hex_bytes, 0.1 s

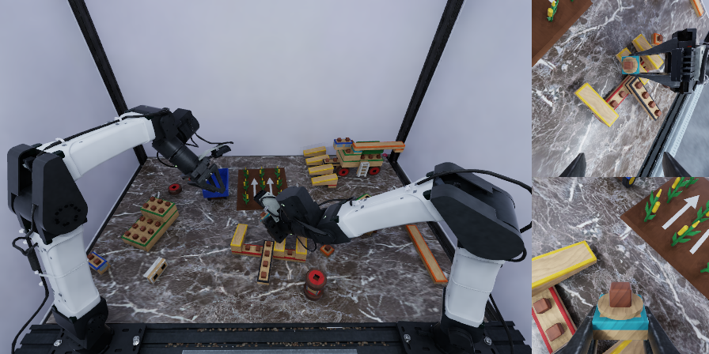R -1 565 471, -54 58 61, 66 -15 73, 30. L -140 453 486, 63 77 -13, 55 -55 -63, 57. Camera 660, -1 65 76, 100 1 0

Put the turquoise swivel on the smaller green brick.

85478C8478108E7763FFF7FE8027F980080080063C
